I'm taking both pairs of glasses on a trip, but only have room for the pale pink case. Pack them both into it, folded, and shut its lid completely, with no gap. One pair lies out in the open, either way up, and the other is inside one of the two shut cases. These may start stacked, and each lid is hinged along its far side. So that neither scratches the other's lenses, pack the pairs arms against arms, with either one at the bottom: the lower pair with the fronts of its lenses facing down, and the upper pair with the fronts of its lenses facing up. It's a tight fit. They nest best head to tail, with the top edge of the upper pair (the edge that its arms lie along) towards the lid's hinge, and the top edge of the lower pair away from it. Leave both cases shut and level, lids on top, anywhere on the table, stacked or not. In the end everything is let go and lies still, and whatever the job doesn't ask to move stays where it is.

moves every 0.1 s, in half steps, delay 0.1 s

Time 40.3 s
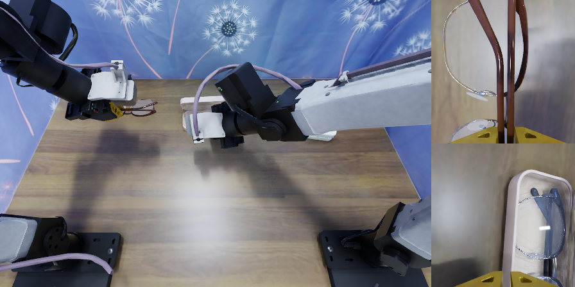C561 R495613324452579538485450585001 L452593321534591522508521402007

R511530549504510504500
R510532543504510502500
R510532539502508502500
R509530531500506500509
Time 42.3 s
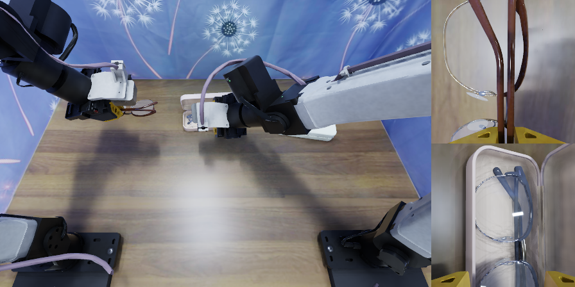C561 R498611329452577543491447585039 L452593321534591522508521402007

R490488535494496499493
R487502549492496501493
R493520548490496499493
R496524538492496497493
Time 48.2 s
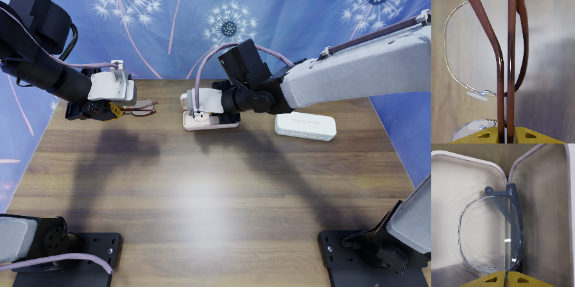C561 R494612340450576541490448585000 L452593321534591522508520402007

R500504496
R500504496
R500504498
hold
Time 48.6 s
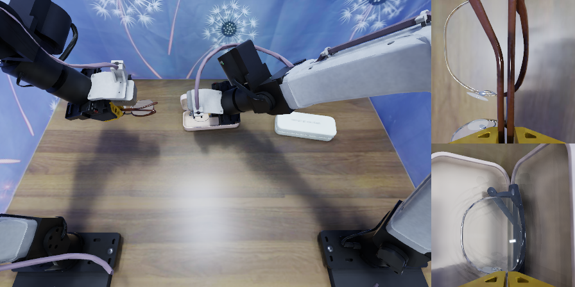C561 R494612339450577540490449585000 L452593321534591522508520402007

hold
R502502500502500500506
R502502500506498501506
R506502501512496501507
R508498505518496502506
R514496505524494502507
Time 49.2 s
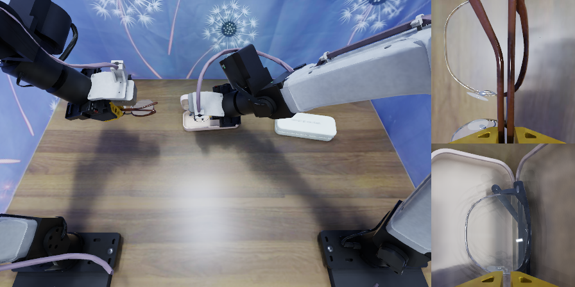C561 R494614338449575541490447584004 L452593321534591522508520402007

R517494508530492501505
R515492510524494499500
R517494510521496496500
R515490514520498498500
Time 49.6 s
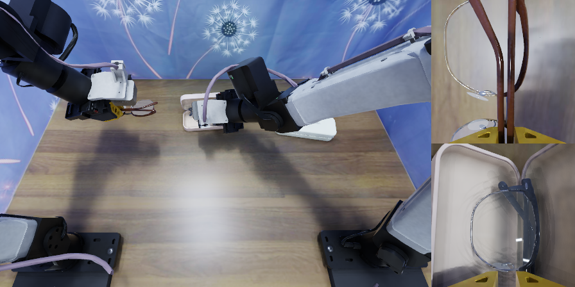C561 R495615337445569546488439578009 L452593321534591522508520402007

R513488513518500498500
R511490513512500497500
R510488515510502497500
R508486517508502499500
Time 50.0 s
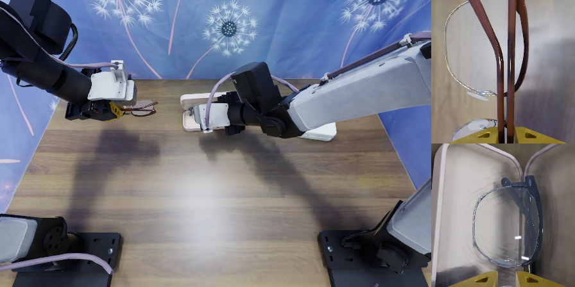C561 R496615337444567548487435575009 L452593321534591522508520402007

R508486515508502499500
R505488513508502499500
R503492508
R504498504
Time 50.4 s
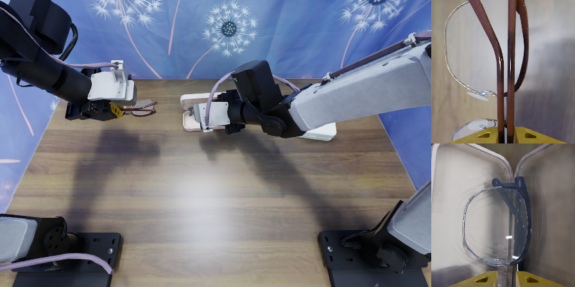C561 R496613338444566551487433573009 L452593321534591522508520402007

hold
hold
hold
R498500498502500502500
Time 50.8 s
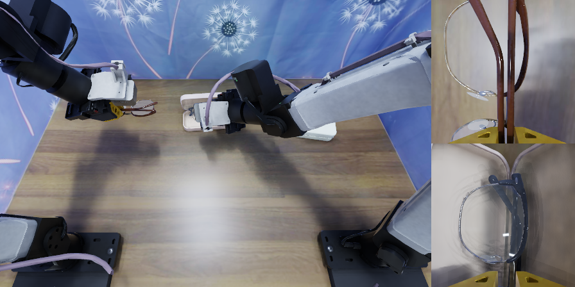C561 R496613338445566551487432572009 L452593321534591522508520402007

R494502495504498502500
R493504493510498503500
R493504493516500504500
R494510495518500502500
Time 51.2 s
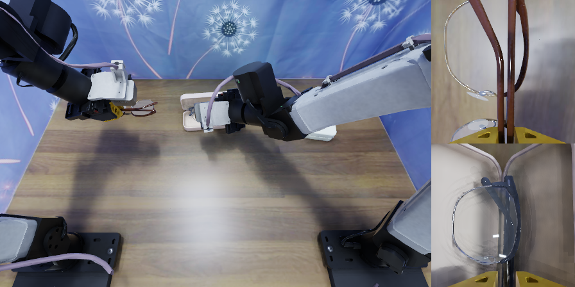C561 R496612339443561555489428569009 L452593321534591522508520402007

R493520491518500500500
R494530495512500497500
R500544500505500492500
R504546502501500492500
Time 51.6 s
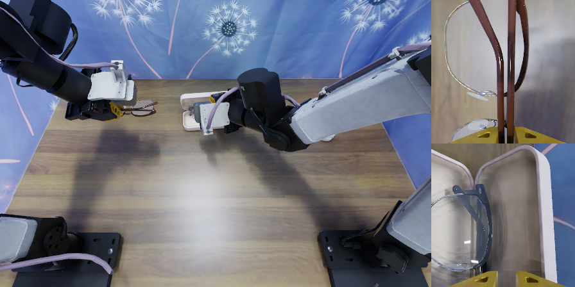C561 R495609340441550563494419559009 L452593321534591522508520402007

R502538498499500494500
R502536496497500494500
R503534494497500494500
R502534496495500493500
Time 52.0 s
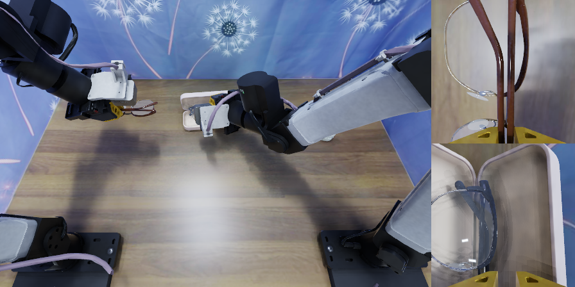C561 R495610340441549564493418557009 L452593321534591522508520402007

R503534494495500493500
R501534494495500493500
R500526496496500496500
R498514496
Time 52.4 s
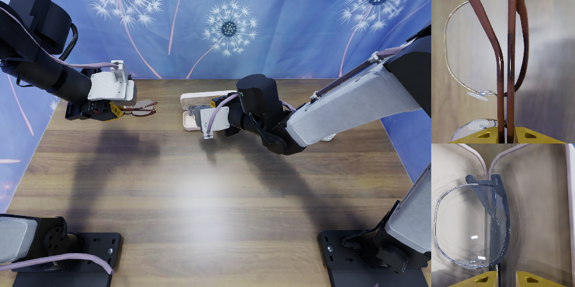C561 R496613340442551563492419558009 L452593321534591522508520402007

R496504498
R496500498
R496500498
R496500498
R496500498
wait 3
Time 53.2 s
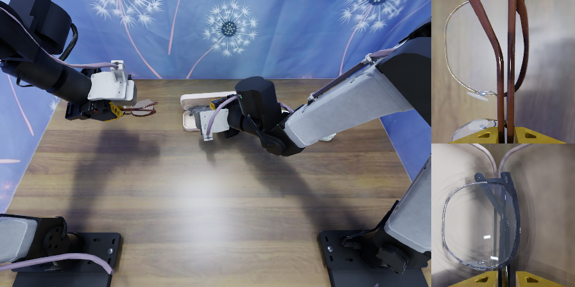C561 R496614340442552563491419558009 L452593321534591522508520402007

hold
R494504497
R490506497498498500500
R490506497
R495502506
R497502514
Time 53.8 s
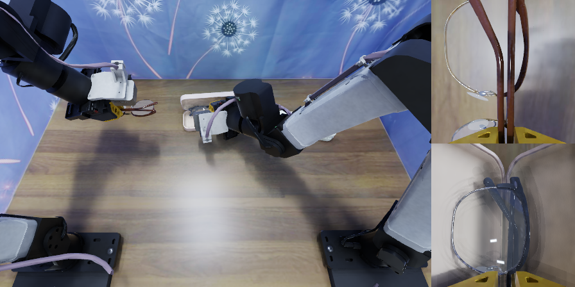C561 R495616339442553562490420559009 L452593321534591522508520402007

R497500514500502500500
R496496518
R496492522
R496492522
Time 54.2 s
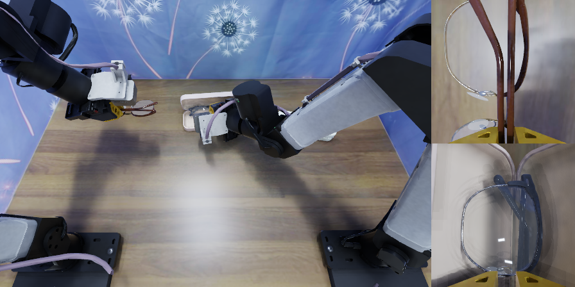C561 R495618339443554562489420559009 L452593321534591522508520402007

R498490518
R498490516
R498490516
R498490516
R498490516
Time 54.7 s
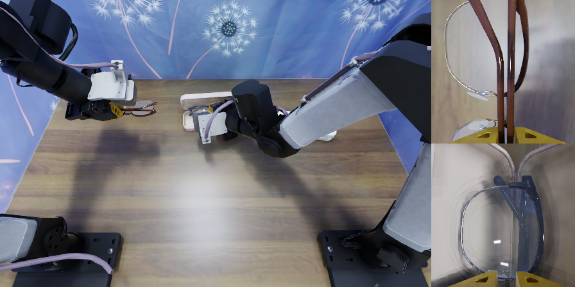C561 R494618339443554562489420559009 L452593321534591522508520402007

R497490512
R499492510
R501496506
R504498504
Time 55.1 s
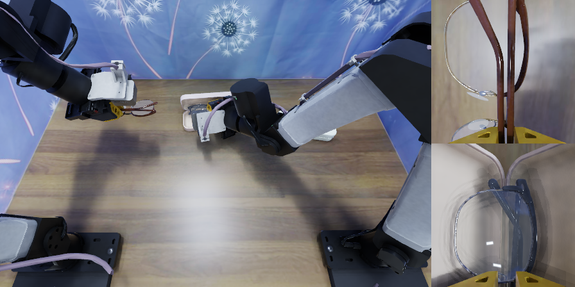C561 R493617340442553562490419558009 L452593321534591522508520402007

R504500504
R504500502
R502500502
hold
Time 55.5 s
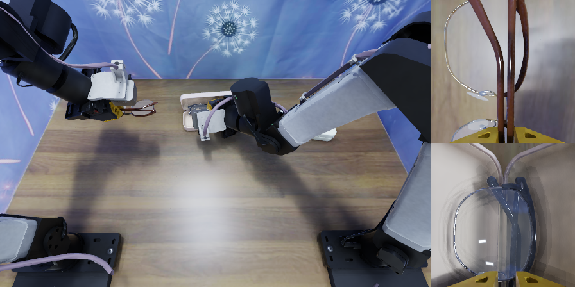C561 R494616341442553563490419558009 L452593321534591522508520402007

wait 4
R502502496
R507502493498500500500
R507502491
R509500489
R511500487
R512498485
R514496485500500500506
R513494487502500500506
R511488491506500501500
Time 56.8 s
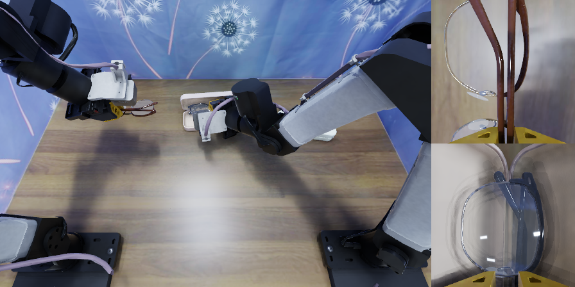C561 R495618341443554562490420559013 L452593321534591522508520402007

R509484493508500503500
R508480497510500503500
R506478497512500503500
R506482497508500503500
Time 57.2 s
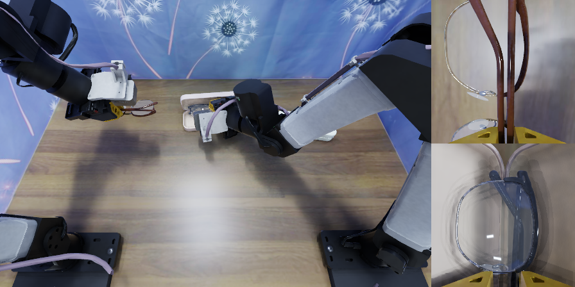C561 R495616341442551564490418557014 L452593321534591522508520402007

R507490493
R507492491
R507492491
R507492491
R507492491
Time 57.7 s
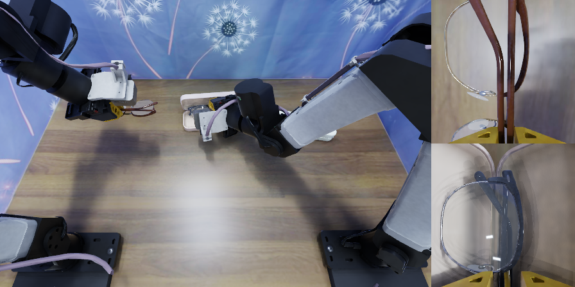C561 R495616341442550564491417555014 L452593321534591522508520402007

R505490494
R502486498
R500490500
R500496498
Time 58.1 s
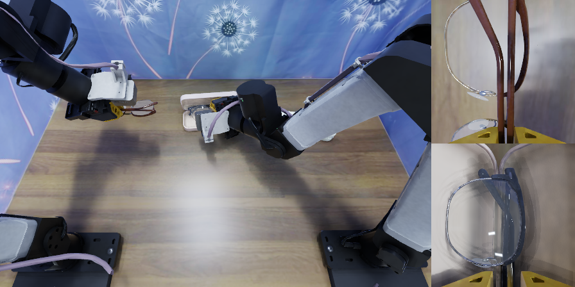C561 R496615340442549565491417555014 L452593321534591522508520402007

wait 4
R496498502
R493496505502500500500
R493496507
R493498509
R491500509
